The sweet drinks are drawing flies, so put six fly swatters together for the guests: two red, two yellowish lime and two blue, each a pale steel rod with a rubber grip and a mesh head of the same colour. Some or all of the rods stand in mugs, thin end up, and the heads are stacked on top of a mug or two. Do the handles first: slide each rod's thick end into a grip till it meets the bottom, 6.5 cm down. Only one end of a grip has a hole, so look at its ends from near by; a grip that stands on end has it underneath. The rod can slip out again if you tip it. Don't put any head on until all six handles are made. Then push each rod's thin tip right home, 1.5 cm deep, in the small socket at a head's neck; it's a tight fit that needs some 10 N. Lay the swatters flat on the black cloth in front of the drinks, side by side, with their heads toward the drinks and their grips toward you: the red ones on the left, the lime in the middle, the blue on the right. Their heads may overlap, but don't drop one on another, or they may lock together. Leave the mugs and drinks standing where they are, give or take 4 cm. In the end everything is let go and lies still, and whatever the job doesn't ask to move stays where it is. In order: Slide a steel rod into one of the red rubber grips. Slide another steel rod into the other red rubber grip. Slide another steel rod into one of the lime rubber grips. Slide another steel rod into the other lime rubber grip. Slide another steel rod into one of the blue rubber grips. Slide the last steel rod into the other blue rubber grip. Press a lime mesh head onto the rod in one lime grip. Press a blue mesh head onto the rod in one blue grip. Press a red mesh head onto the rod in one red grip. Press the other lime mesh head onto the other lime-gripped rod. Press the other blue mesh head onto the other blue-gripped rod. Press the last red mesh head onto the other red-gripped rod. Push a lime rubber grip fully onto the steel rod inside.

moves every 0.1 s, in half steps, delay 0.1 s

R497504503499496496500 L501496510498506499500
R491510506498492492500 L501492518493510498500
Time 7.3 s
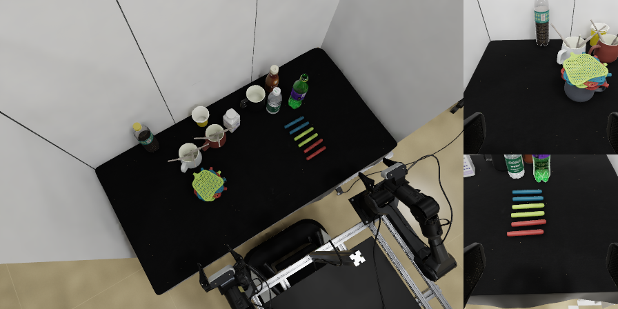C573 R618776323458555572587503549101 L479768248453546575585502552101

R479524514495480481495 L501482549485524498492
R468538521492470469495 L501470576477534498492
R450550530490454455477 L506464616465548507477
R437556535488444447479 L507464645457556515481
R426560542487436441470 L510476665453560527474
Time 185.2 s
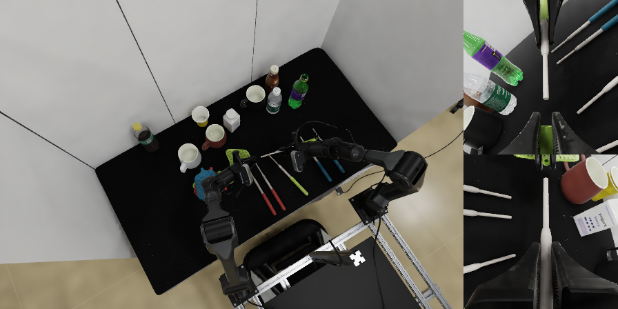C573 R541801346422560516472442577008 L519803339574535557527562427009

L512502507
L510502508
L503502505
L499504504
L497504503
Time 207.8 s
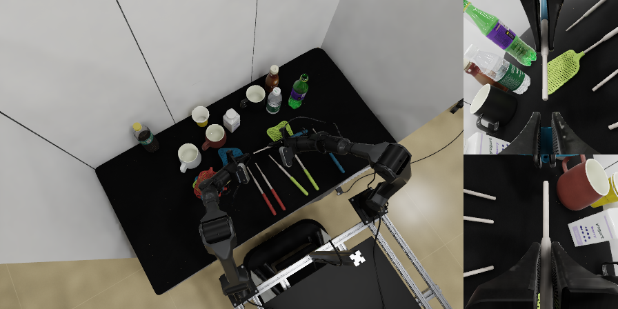C573 R532804351422561514466440573008 L511805342565536567532567433008

hold
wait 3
L503500505
L507500511
L509500512
L511502512
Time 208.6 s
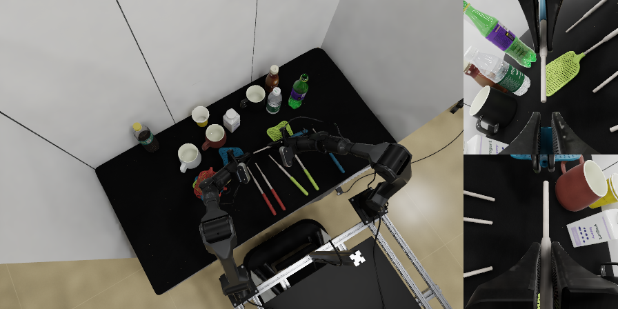C573 R532803351422561514467440573008 L512805343566535566531567433008

L509502510
L507502511
L502502508
L498502507
L495502505
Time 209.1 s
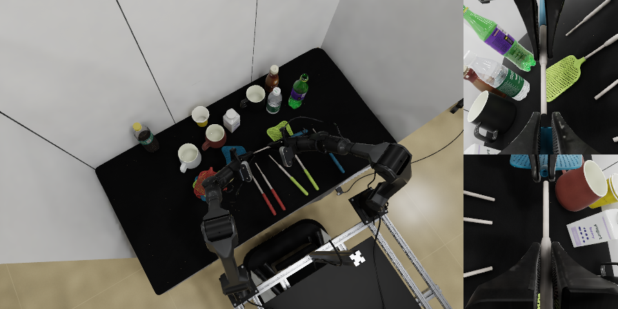C573 R532803351422561514467440573008 L515804344566535566531567433008

L495502505
L495502503
L495502503
L497502503
hold
hold
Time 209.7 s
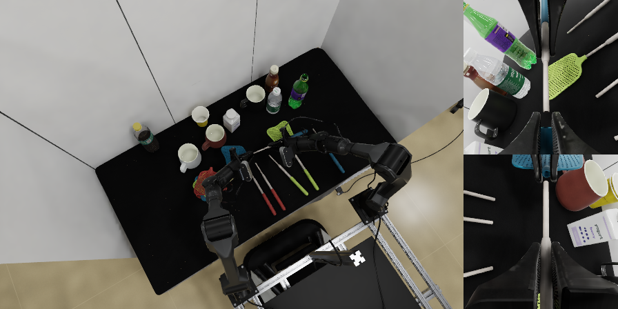C573 R532803351422561514467440573008 L514805345565536567532567433008

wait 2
L507500502
L512502507
L516500506
L514498505
L509498502
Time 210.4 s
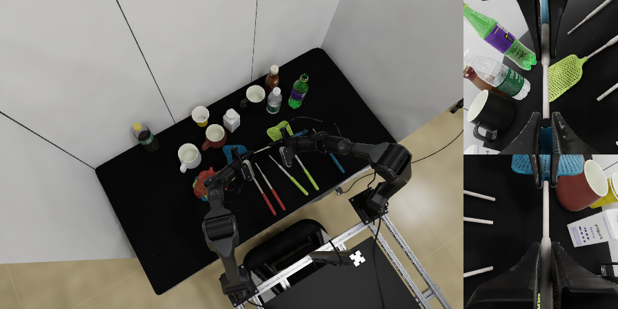C573 R532803351422561514467440573008 L516805346565536567532566433008

L506496500
L504496499
L503496497
L503494497
L503492495
L503492495
L502492493
L502490493
L504490493
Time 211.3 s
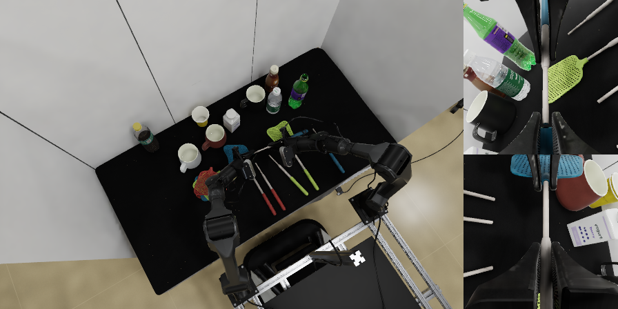C573 R532803351422561514467440573008 L516805346565536567533566433009

L504492493
L502492493
L502494493
L502494493
L502494493
L503494495
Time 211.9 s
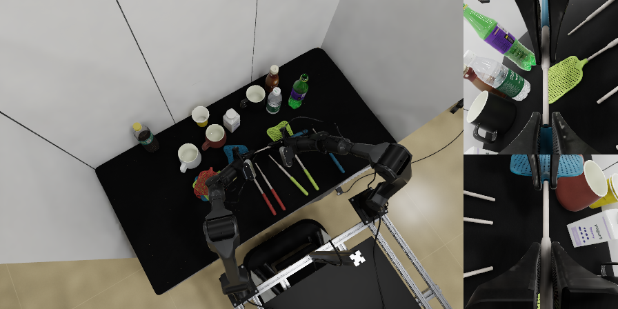C573 R532803351422561514466440572008 L517804345565537567533566433009

L503496497
L503496497
L503496497
L503496497
L502496499
hold
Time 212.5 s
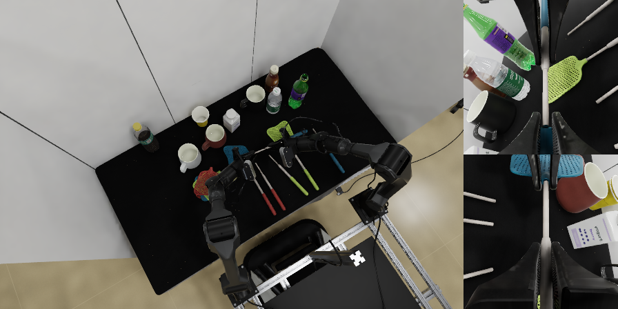C573 R531803351422561514466440572008 L517804345564537567533566432009

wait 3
L504496499498494507492
L504496499493486514492
L507498502488476524492
L507500504484470527492
L508502506484468527492
L508502506484468527492
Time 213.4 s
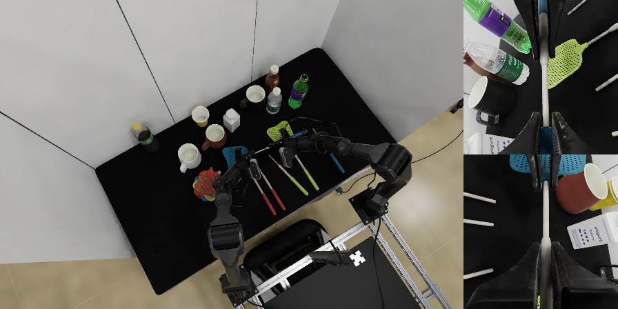C573 R531803351422561514466440572008 L517804345548551572531567432009

L508502506486470526492
L508502506486470524492
L508502506491480515492
L505500505496488507492
R497500497 L505500505
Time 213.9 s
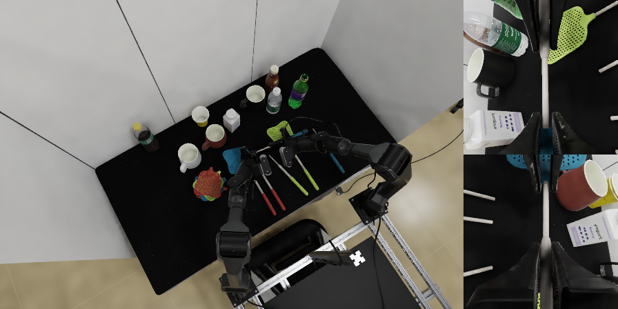C573 R532803351422561515466440572008 L517805346528562574532566432009

L505498505
L505498503
L505498503
L505498503
L505498503
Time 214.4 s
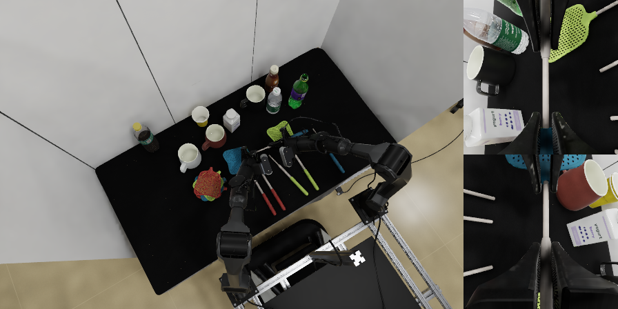C573 R532803351422561515466440572008 L517805346526562574532566432009

L505498503
L504498501
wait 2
R495500497 L505500503
R491500496 L505502505
R488502493 L510502506501502498492
R483500492 L516500506
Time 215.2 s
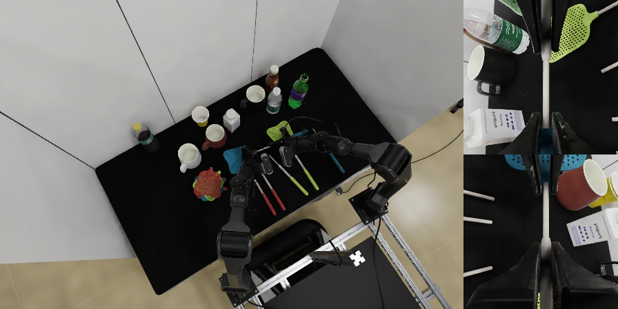C573 R532803352422561515467440573008 L517805347526562574533566433009

R480498489 L520498507
R478496487 L527496507
R478496485 L531494506501506498492
R477496483 L534492505501508498492
R481494482502494501492 L534492504503508495492
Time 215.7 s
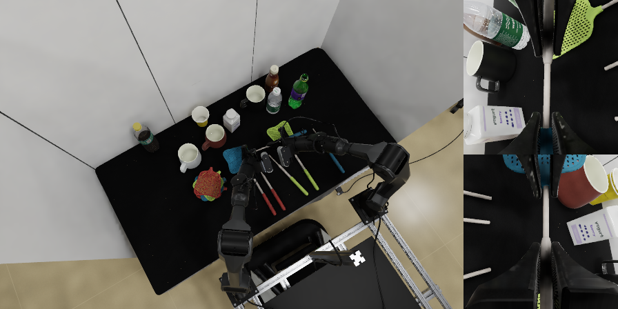C573 R530804352423562517468440574008 L517806348523563574534566433009

R483492482502492501492 L536490503503510495492
R483492482502492501492 L535490501505510495492
R485492481501492502492 L533488502505510495492
R485492481501492502492 L533490500503510497492
R487494483501494502492 L533490500503508495492
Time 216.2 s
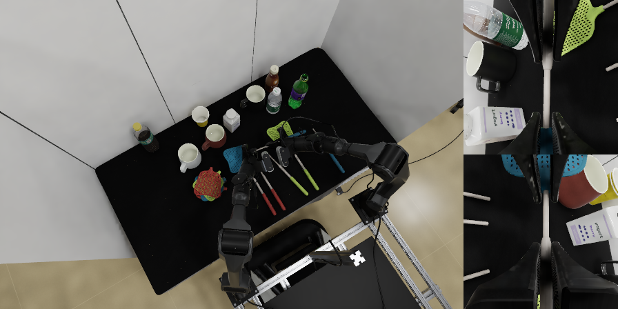C573 R529804352424562517468440574008 L517806348523563574533566433009

R488494485501494504492 L531490500503508495492
R490494484501494504492 L529490501503510497492
R490494486501494504492 L527490501503510495492
R490494486499494502492 L529490499503510495492
R492496484499494502492 L529490499505510495492
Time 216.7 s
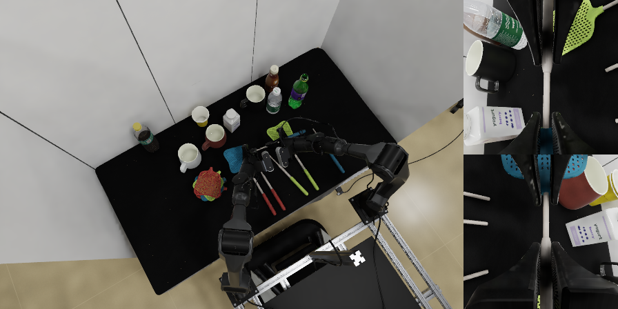C573 R529804352424562517467439572008 L517806348523564574534566433009

R492494486497496503492 L529490501505508495492
R490494486499494502492 L529490501505508495492
R492494484499494502492 L529490499503508495492
R490494484499494504492 L529492499503508495492
R490494484499494504492 L529492499503508495492
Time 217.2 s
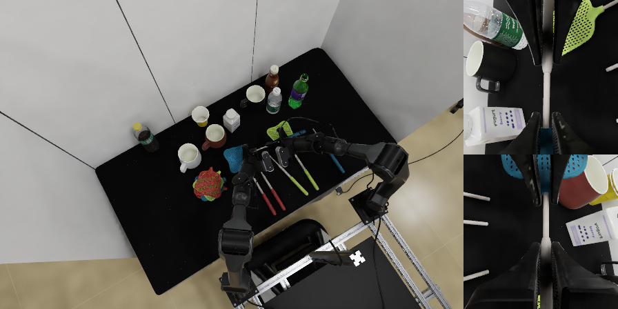C573 R529804352424562517468440573008 L517806349522564574534566433009

R492494484499494504492 L529490499503510495492
R492494484499494502492 L529490499503510495492
R492494484499494502492 L529490499503508495492
R492494484497496503492 L529490499505510495492
R492494486499494504492 L529490499505510495492
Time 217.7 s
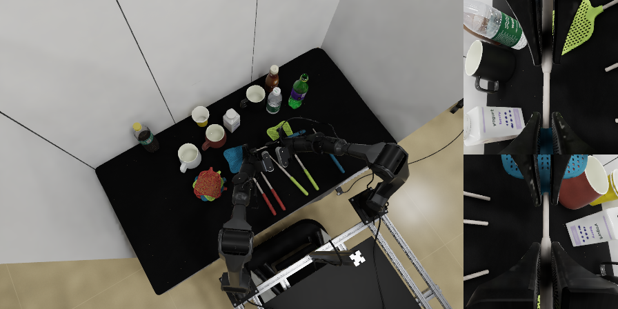C573 R529804352424562517467440573008 L517806349522564574533566433009

R492494486499494504492 L529490499505508495492
R492494484499494502492 L529490499503508495492
R492494484499494502492 L529492499502508493492
R492494484499494502492 L529492499502508493492
R492494484499494504492 L529490499503510495492
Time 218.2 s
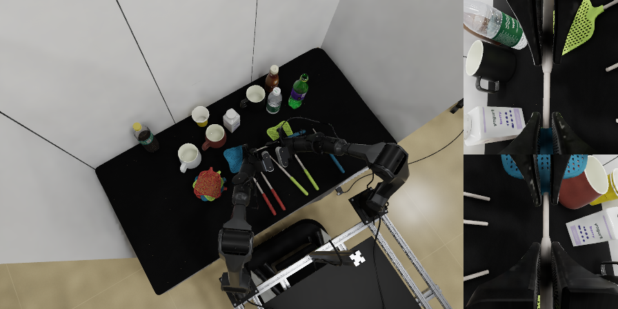C573 R529804352424562517467440573008 L517806349522564574534566433009

R492494486499494504492 L529490499503510495492
R499494488499494502492 L520490497505508495492
R508492492497494503492 L511492493505508495492
R513492493497494503492 L508492492505508495492
R513492495499496504492 L504494491503508495492
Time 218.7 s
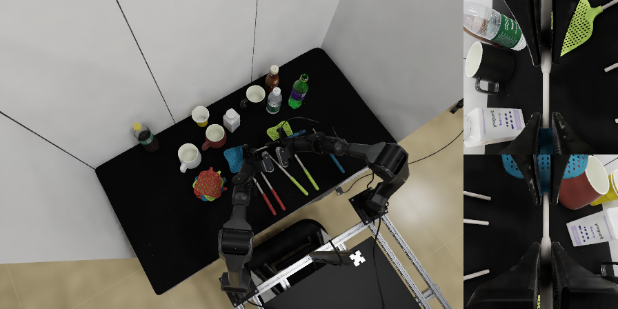C573 R530804352424562516466440572008 L518806348524563574532566432009

R511492493 L500492494503504495492
R507492494 L498494494
R505492497 L497494497501502498518
R505492497 L497494497501502498518
R505494497 L495496497499500498514
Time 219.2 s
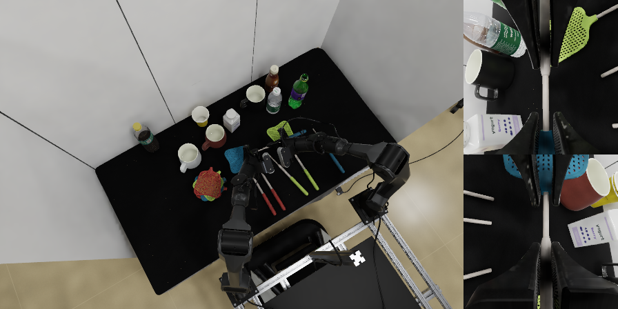C573 R529804350422561513465440572008 L522804348531560574531567433025

R513498509 L470508497497492505500
R514500515501506498492 L462516497496490507500
R510500514 L465516499496490507500
R507500513 L472516497495492503500
R518502514 L482512496494494502500
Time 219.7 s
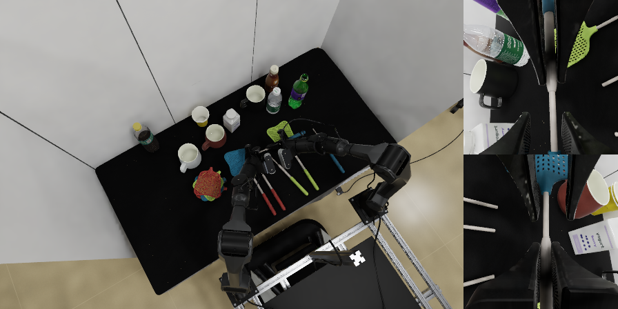C573 R530803349421560513466440572008 L520804348529560574531567433025

R527502516 L493508498
R538524525489514497492 L499504498
R544544534477524498492
R553556530462542504492
R559566522451554509492
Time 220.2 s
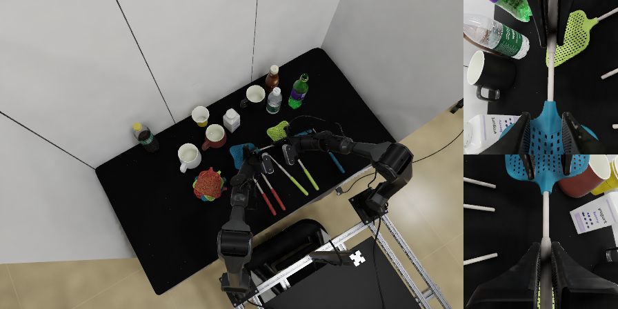C573 R538808355425563518475447581008 L519805347528562574532566432025

R563556504446562516492
R563540496450566521492
R566522491455570524492
R568504492461574527492
R574498497468576527492
